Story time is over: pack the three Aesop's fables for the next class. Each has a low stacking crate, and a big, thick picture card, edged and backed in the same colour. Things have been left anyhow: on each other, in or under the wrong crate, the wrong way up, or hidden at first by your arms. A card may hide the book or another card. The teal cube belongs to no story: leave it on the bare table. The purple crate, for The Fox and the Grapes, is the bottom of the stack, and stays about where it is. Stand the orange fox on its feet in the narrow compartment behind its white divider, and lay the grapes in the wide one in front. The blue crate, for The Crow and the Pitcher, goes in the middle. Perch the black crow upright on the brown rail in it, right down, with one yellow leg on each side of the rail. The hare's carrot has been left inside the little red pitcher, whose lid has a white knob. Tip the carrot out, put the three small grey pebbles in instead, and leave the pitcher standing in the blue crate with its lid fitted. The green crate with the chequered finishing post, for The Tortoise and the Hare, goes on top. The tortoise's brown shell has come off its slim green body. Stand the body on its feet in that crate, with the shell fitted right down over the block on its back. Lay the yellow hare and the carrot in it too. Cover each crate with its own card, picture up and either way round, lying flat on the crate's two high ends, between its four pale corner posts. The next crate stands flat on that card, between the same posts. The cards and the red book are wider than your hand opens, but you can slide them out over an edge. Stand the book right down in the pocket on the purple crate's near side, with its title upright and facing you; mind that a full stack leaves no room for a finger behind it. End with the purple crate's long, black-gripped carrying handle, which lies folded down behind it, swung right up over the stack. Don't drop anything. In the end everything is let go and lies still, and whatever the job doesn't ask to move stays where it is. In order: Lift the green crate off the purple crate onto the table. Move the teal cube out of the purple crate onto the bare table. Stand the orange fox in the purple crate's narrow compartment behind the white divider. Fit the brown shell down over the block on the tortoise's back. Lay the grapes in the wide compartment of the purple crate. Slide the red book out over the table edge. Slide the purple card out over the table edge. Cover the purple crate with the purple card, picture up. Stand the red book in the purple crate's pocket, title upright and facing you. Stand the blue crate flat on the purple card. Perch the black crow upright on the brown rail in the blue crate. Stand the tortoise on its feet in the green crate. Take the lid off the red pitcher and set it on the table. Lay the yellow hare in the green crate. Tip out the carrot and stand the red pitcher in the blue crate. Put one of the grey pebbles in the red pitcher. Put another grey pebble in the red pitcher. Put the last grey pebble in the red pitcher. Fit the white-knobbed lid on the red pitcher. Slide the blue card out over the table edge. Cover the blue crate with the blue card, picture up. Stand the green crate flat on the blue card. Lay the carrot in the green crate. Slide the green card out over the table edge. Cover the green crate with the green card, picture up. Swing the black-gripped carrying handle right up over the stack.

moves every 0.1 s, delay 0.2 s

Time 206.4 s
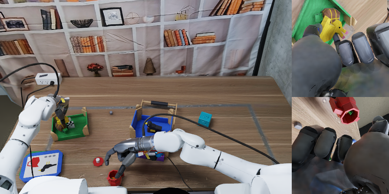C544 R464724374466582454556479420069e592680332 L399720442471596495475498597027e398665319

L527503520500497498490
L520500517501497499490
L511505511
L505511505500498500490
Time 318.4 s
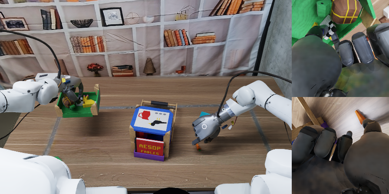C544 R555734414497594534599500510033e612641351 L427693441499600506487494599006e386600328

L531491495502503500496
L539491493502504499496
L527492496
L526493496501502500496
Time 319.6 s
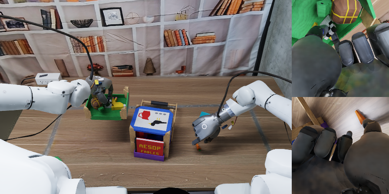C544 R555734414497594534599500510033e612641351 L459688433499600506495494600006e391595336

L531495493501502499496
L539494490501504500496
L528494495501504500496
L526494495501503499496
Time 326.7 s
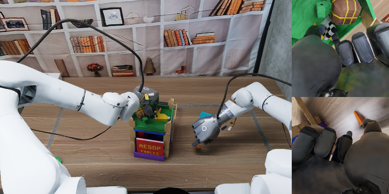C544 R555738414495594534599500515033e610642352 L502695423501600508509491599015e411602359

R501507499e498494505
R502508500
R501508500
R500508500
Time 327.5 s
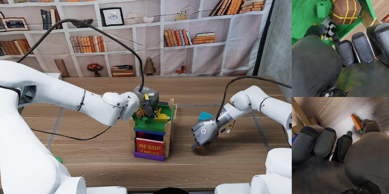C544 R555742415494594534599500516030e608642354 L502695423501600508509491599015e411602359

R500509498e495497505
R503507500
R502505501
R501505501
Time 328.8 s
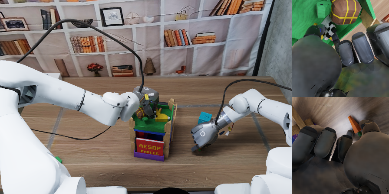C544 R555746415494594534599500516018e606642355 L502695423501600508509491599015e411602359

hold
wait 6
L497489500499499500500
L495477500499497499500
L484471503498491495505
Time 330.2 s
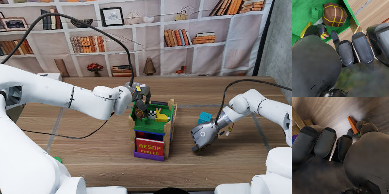C544 R555746415494594534599500516012e606642355 L492686422509600502492499600021e403600352

L483482503498491494505
L475480501496487492505
L481482504499490495500
L484482504500492495505
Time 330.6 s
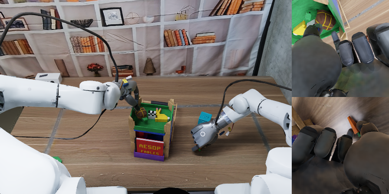C544 R555746415494594534599500516012e606642355 L481680422519598499474506596026e395601344

L483484501498491494505
L479484503498490495500
L489487504500495497500
L492489503500496497500
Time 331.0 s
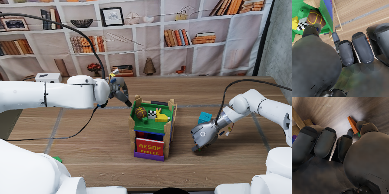C544 R555746415494594534599500516012e606642355 L474676422526597498463511592030e391602339

L491490501499495497500
L491490502499495497500
L493490503500496498500
L493491503500497498500
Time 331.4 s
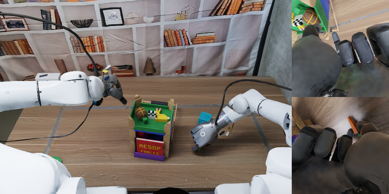C544 R555746415494594534599500516012e606642355 L471674422529596498458515590030e389602336

L494491503500497498500
L494492502499497498500
L494492502500497498500
L495493503
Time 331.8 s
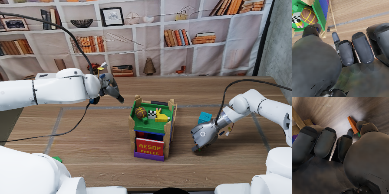C544 R555746415494594534599500516012e606642355 L468672422532595498455517587030e388601334

L498495502e501493499
L500496502e501492500
L500497502
L500497502
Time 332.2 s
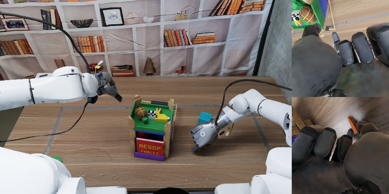C544 R555746415494594534599500516012e606642355 L467671422533594498454518587030e388601333

L501498502
L501498501
hold
hold
hold
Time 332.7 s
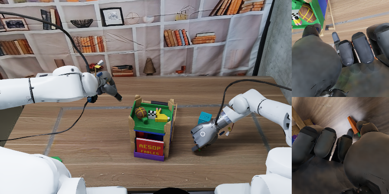C544 R555746415494594534599500516012e606642355 L467670422533594499454517587030e388600333

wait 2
L500501500e501500501
L501502501499499499500e501502502
L502504502499499498500e501506503
L503505505499499497500e500510503
L503508505498498496500e500513504
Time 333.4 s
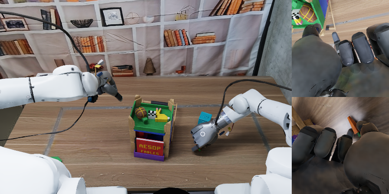C544 R555746415494594534599500516012e606642355 L468670422534594498453518587030e388601333

L503510506497497495500e500516504
L503512507496497494500e499519503
L501514508496496493500e498522502
L499516508496496492500e498524500
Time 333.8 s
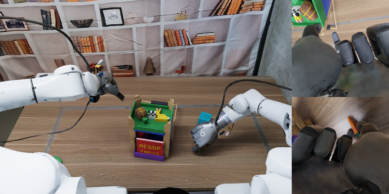C544 R555746415494594534599500516012e606642355 L470674426541591496452525584030e388607335

L497519508495495491500e498526498
L494521509494494491500e498528497
L490523509494493492500e498529496
L486525508494492492500e498530493
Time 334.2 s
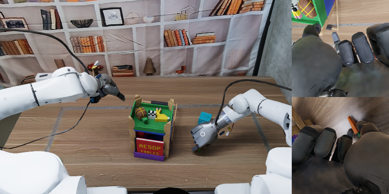C544 R555746415494594534599500516012e606642355 L469679430552585495450535579030e387617334

L482527507494491491500e497530489
L477530506494490491500e496530486
L472532504493489492500e496529484
L467534501493489492500e496527482
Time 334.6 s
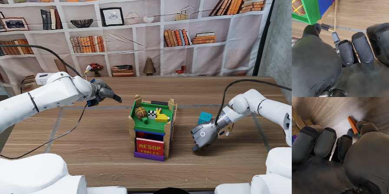C544 R555746415494594534599500516012e606642355 L463687433562579496447545572030e387626331

L463535499493488493500e495525478
L457537497493488494500e495523477
L454536494493488494500e495520475
L449536491494487496500e495517473
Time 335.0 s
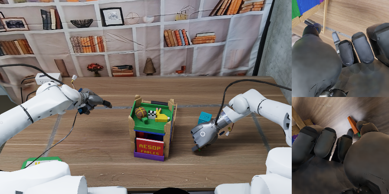C544 R555746415494594534599500516012e606642355 L450698433570571500443556560030e385635324

L447535487494487497500e495515472
L447534484494488497500e495512472
L445532482494488498500e495509473
L445530479494488499500e496506473
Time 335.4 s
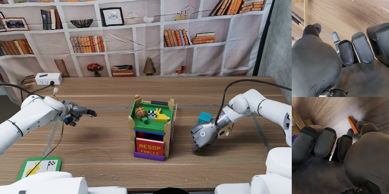C544 R555746415494594534599500516012e606642355 L431709430574567507438564545030e384641314

L446526478495489499500e496503474
L447524477495490500500e496500475
L449521476495490501500e496498477
L453518476496491501500e497497479
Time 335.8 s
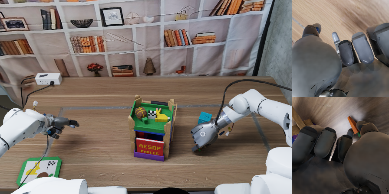C544 R555746415494594534599500516012e606642355 L408719421573567515433567530030e383643304

L456514477497492501500e497496480
L459513478496493501500e497495483
L464510480497494501500e498495486
L469507483498495502500e498495488
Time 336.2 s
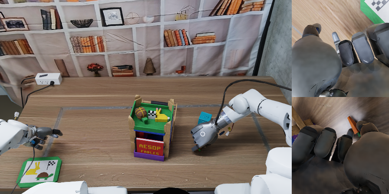C544 R555746415494594534599500516012e606642355 L392724413571568520430568520030e382642297

L474506484498496502500e498495490
L480505487498497501500e499496493
L485503491e499497495
L491501494e499498498
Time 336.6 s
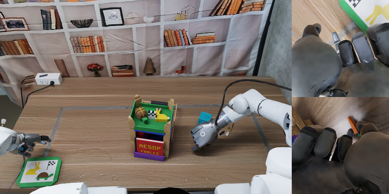C544 R555746415494594534599500516012e606642355 L384726408569569522428567515030e381640294

L495500497e500498499
L498500499
hold
hold
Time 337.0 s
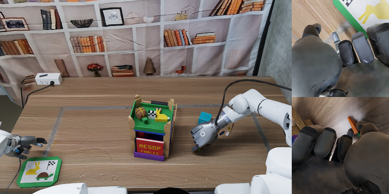C544 R555746415494594534599500516012e607642355 L382726407569569522428568515030e381640293

hold
R501485500 L499512499
R501470500 L500524500
R499472505 L501521499
R497469507502501501500 L501517500e506523500
R499465503 L499516502e508526499
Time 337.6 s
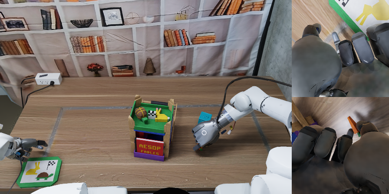C544 R556739414495594534599500516012e609639354 L382732406569569522428568514030e382643293

R500458506 L504520501
R498456507501501501500 L503511502
R498457506 L502504501
R499457506502501501500e509475497
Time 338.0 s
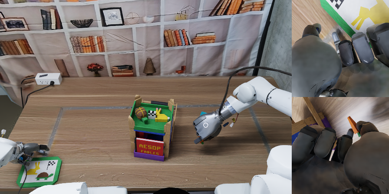C544 R556725413495594532599500515012e614631353 L381739407569569522427567515030e384649293

R499457505e508475497
R500458504502501500500 Le503508499
R499459504 Le503509499
R493459505501501500500 L502498501
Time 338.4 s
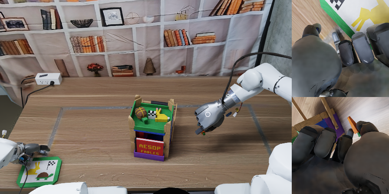C544 R556710413495594533599500513012e616624352 L381739407568570522427567515030e384650293

R487459505 L500498502
R484460505502501501500
R478464504
R474469504501501501500e495481507
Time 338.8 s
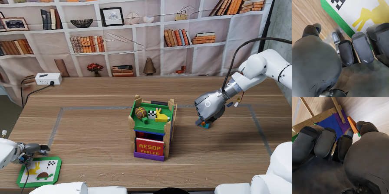C544 R551696414496594533599500511012e616618353 L381738407569569522427567515030e385652293

R471471503e492479509
R471475504502501499500
R468479503 Le503506499
R465481501 Le503507499
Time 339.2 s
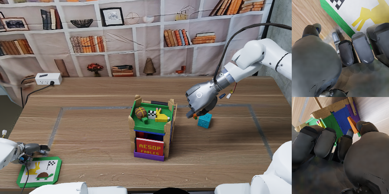C544 R541688414497594534600500509012e614614355 L381738407569569522427567515030e385652293

R465481502501500501500 L502499501
R465481503e487482511
R466482503501501500500e486480511
R468483503
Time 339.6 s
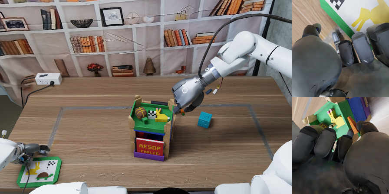C544 R527682413496594533600502509012e609610359 L382739407569569522428568515030e386653292

R467484503501501500500
R465484503501502500500
R466495503
R469505502501501500500
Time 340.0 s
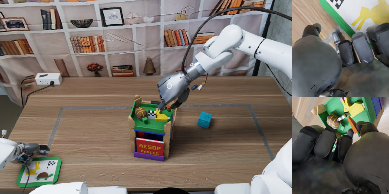C544 R511676413497594534600500507012e602606364 L381738407569569522427567515030e386653292

R474510501
R484505500
R493507500500501501500
R499511502
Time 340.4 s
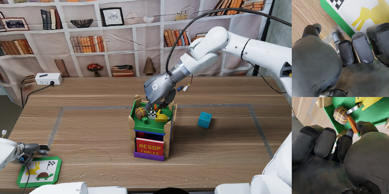C544 R503679413498594534600500506012e598606366 L381738407569569522427567515030e386654292

R500514500
R499510499e499502501
R498507500
R499505500
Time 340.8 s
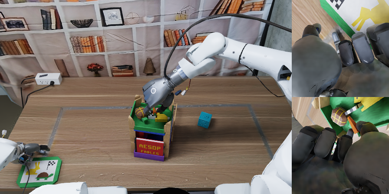C544 R503684413498594534600501505012e598608366 L381738407569569522427567515030e386654292

R498504501
R498505500
R498506500
R498503500
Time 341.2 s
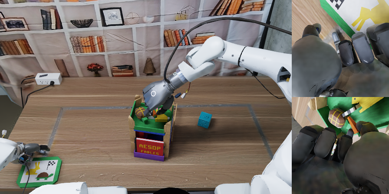C544 R503687413498594535600500505012e598609366 L381738407569569522427567515030e386654292

R498499500
R498497500
R498497500
R498497501
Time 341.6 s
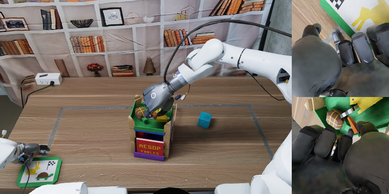C544 R503688413498594534600501505012e598610367 L381738407569569522427567515031e386654292

R498497501
R498497501
R499498501
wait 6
R500503500 L500503499499499500500
R499506500 L500506498
R500507499 L501506498
R500508498 L500507497
R500509498 L499508497
